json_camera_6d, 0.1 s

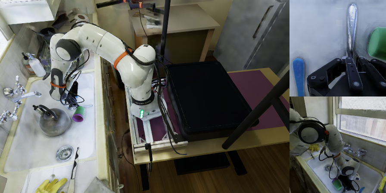R -534 79 1310, 28 61 74, 20 72 -67, 9. Camera 1058, 0 -65 -76
{"arm": {"position": [-0.534, 0.079, 1.310], "rotation": [0.938, -0.338, -0.081, 0.201, 0.719, -0.666], "gripper": 0.009}}

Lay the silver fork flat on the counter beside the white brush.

{"arm": {"position": [-0.537, 0.081, 1.311], "rotation": [0.944, -0.322, -0.068, 0.196, 0.716, -0.669], "gripper": 0.000}}
